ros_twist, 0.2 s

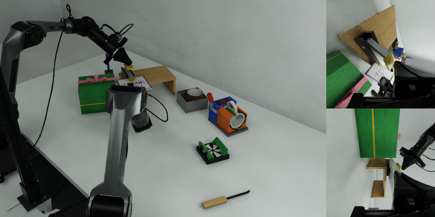R 408 123 106, 48 88 0, 0 0 100, 4. L 496 211 178, 43 -63 -65, 37 -54 76, 0. Camera -274 -748 738, 60 59 -54, 70 -71 -1

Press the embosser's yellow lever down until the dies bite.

right_twist: {linear: {x: 0.000, y: 0.000, z: 0.000}, angular: {x: 0.00, y: 0.00, z: 0.00}}
right_gripper: {position: 0.000}
left_twist: {linear: {x: -0.002, y: 0.000, z: -0.001}, angular: {x: 0.00, y: 0.00, z: 0.00}}
left_gripper: {position: 0.000}
